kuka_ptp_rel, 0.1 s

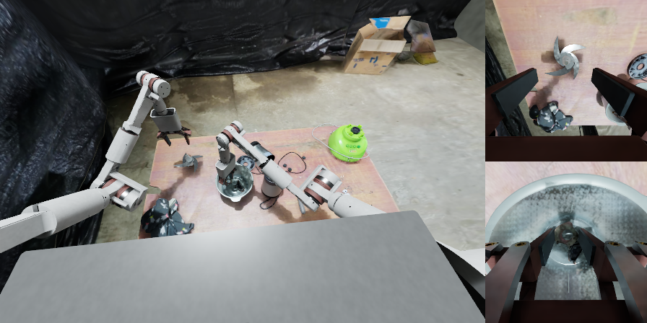R joints 137 -105 -131 -62 22 106 -2, 460 33 56, 0 2 -100, 74 -67 -1, 38. L joints -126 -91 125 -91 -22 121 -41, 606 241 191, 0 1 -100, -1 -100 -1, 77. Torso joints 558. Base. Head -6 59. Camera 116 -7 804, 51 -5 -86, -10 -100 0

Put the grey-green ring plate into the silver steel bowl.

R: PTP_REL {A1 -0.39, A2 0.17, A3 -0.38, A4 0.36, A5 -0.09, A6 -0.61, A7 -0.07}
R: GRIP(0.0)
L: GRIP(77.9)
